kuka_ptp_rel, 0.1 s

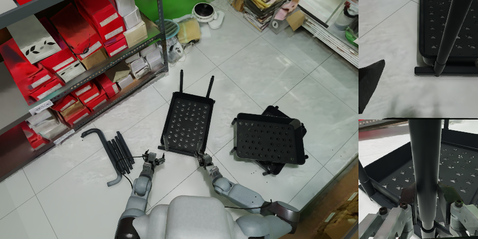R joints -47 44 -44 95 42 15 24, 450 -65 196, 80 47 -37, 50 -87 -1, 24. L joints 93 -76 -29 -116 -11 30 1, 416 211 231, 80 -11 -58, -14 -99 0, 101. Camera 78 51 1573, 39 2 -92, 6 -100 1

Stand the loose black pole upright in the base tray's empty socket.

R: PTP_REL {A1 -0.08, A2 0.76, A3 -0.11, A4 -1.37, A5 -0.40, A6 1.25, A7 -0.23}
R: GRIP(0.0)
